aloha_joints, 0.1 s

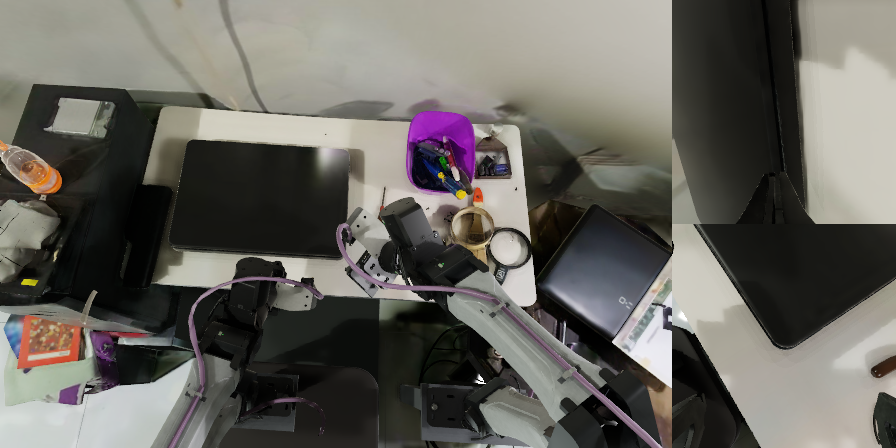R joints 35 83 55 -30 -13 -18, 270 9 242, 29 48 -83, 84 -54 -2, 87. L joints -13 46 16 -16 -2 88, 243 180 191, 68 -13 -72, -71 12 -70, 0. Camera 56 58 1003, 33 1 -94, 6 -100 1
[-0.224, 0.807, 0.283, -0.275, -0.030, 1.530, 0.00, 0.617, 1.454, 0.961, -0.523, -0.225, -0.309, 0.98]

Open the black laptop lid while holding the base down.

[-0.224, 0.807, 0.283, -0.275, -0.030, 1.530, 0.00, 0.543, 1.553, 1.007, -0.495, -0.405, 0.006, 0.99]
